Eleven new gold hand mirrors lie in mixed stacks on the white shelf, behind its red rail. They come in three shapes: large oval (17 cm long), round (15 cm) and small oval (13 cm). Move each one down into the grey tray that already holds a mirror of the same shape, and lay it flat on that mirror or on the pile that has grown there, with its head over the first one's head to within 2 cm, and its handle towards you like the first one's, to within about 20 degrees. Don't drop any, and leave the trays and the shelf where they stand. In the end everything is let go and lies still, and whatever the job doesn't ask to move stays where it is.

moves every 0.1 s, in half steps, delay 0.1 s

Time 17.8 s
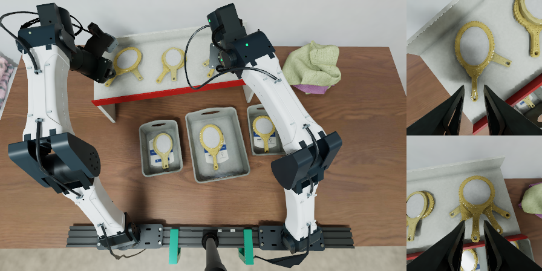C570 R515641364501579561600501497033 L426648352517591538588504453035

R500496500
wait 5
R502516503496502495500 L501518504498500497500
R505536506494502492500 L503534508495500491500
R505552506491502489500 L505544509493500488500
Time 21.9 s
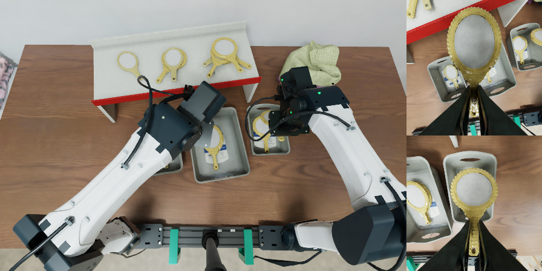C570 R558664312506599513600494499016 L495645301507592538599499484015

R493554495496498508490 L551614478507456505490
R493528498498498507490 L542618482507460505490
R493510498501498507490 L534614486509466505490
R493500501502498506490 L519592495509472505490
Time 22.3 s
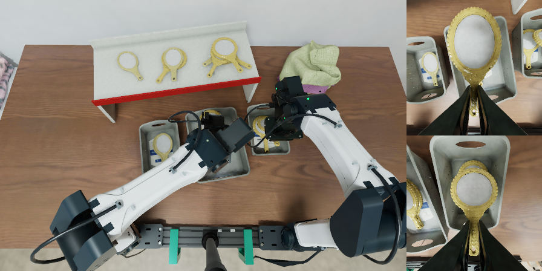C570 R558673311505599509600495501016 L506666295500593537600500501015

R493498501502500506490 L507576499509478505490
R493496501503500508490 L498554507509484505490
R493496501503500508490 L495544507511490507490
R494496499502500506490 L493524508511494507490
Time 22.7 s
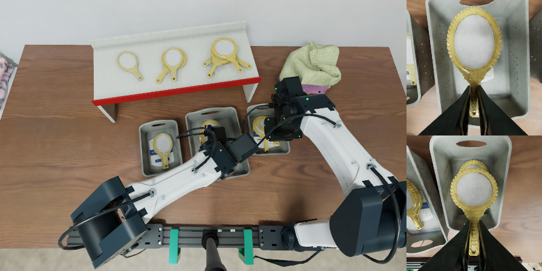C570 R557674311504599509600495501016 L509680294497593537599499511015

R496492501 L492508506509498508490
R498492501 L496496508511498507490
R498492501 L497494510509500505490
R500492500 L497494510509500505490
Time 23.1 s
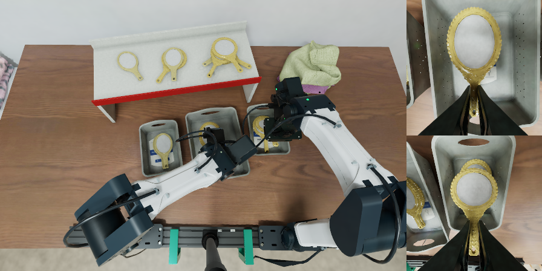C570 R557674311502600509600498501016 L509682294495593537599500512015

R500492500 L496494508509500505490
R500494500 L498494507509500505490
L498496504507500505490
L498498504
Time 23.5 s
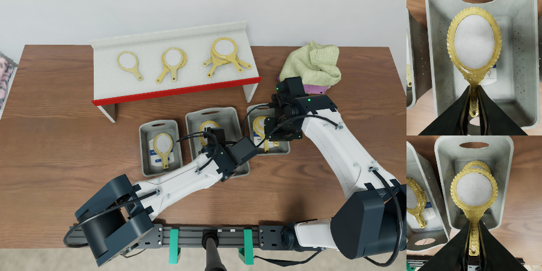C570 R557673311502599510600498501016 L508682295494591540599502512015

hold
hold
hold
hold
